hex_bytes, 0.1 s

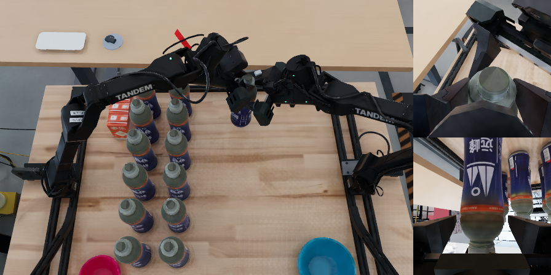R 115 798 513, -77 52 36, -42 -1 -91, 76. L 101 749 519, 78 57 25, 32 -1 -95, 39. Camera 1018, -1 91 42, 100 1 0

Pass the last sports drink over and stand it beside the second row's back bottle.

8047FE7CF8008008000A6800800800800800800FFF
